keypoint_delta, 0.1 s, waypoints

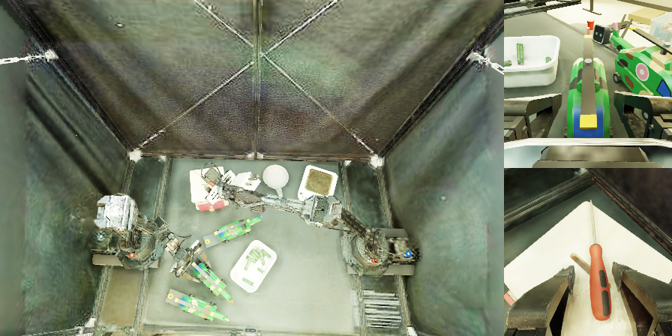R -180 1111 465, -65 57 50, 59 -4 81, 39. L -190 1179 109, 69 42 -59, -65 1 -76, 62. Camera 1244, 0 90 43, 100 0 0

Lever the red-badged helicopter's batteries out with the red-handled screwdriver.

R525427483490489497495491504 L491446508496503498502503504
